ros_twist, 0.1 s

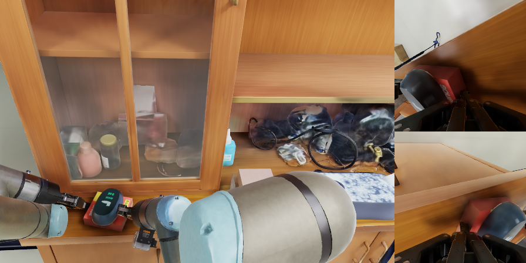R 611 110 27, 55 44 -71, -6 87 49, 0. L 646 238 24, 24 -66 -71, 49 72 -50, 0. Camera 4 1 816, 78 -10 -62, -8 -100 6

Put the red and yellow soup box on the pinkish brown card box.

right_twist: {linear: {x: -0.003, y: -0.001, z: 0.012}, angular: {x: 0.00, y: 0.00, z: 0.00}}
right_gripper: {position: 0.000}
left_twist: {linear: {x: 0.002, y: 0.013, z: -0.003}, angular: {x: 0.02, y: 0.00, z: 0.01}}
left_gripper: {position: 0.000}
